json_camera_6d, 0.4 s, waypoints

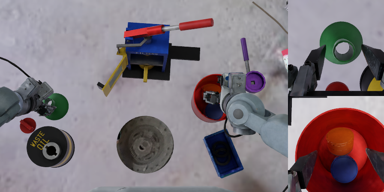R 250 -9 1218, -4 -16 99, 100 0 4, 75. L -333 22 1262, 19 0 98, 71 69 -13, 54. Camera 1329, 0 -19 -98
{"right": {"position": [0.250, -0.009, 1.218], "rotation": [0.005, -0.987, -0.158, 0.999, -0.001, 0.041], "gripper": 0.075}, "left": {"position": [-0.333, 0.022, 1.262], "rotation": [0.680, -0.722, -0.129, 0.709, 0.692, -0.133], "gripper": 0.054}}

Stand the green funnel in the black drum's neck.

{"right": {"position": [0.250, -0.009, 1.218], "rotation": [0.005, -0.987, -0.158, 0.999, -0.002, 0.040], "gripper": 0.075}, "left": {"position": [-0.334, 0.025, 1.268], "rotation": [0.683, -0.721, -0.122, 0.709, 0.693, -0.130], "gripper": 0.000}}
